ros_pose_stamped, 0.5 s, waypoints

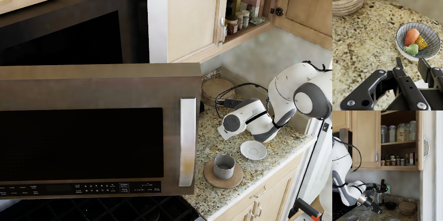R 618 -126 133, 42 -66 -63, -81 -59 7, 31. Camera -309 922 1353, 64 -42 -65, -55 -83 0
pose: {position: {x: 0.6183, y: -0.1256, z: 0.1330}, orientation: {x: 0.810, y: -0.396, z: 0.370, w: 0.225}}
gripper: {position: 0.0313}

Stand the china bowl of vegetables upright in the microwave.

pose: {position: {x: 0.6246, y: -0.1253, z: 0.1235}, orientation: {x: 0.816, y: -0.392, z: 0.356, w: 0.231}}
gripper: {position: 0.0308}
